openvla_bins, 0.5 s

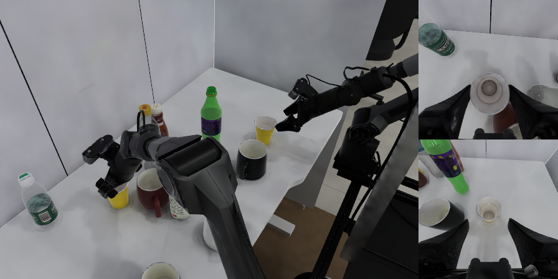R 231 -63 1024, -66 29 70, 44 -59 67, 79. L -250 115 876, -44 49 75, 47 -59 66, 73. Camera 754, 0 -74 -67

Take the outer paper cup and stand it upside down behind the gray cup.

128 128 128 128 127 128 204 128 114 116 128 128 128 181
